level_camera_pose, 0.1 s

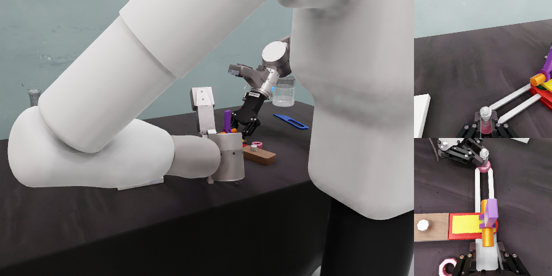R 83 340 963, -46 77 -45, -70 1 72, 33. L -36 342 844, -23 34 91, 97 0 24, 16. Camera 366, 0 34 94, 100 0 0
R521585491454577455430501572033 L491585461477534591597500524016

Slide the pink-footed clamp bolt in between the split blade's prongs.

R521585491454577455431501572000 L492585462477534591597500524013
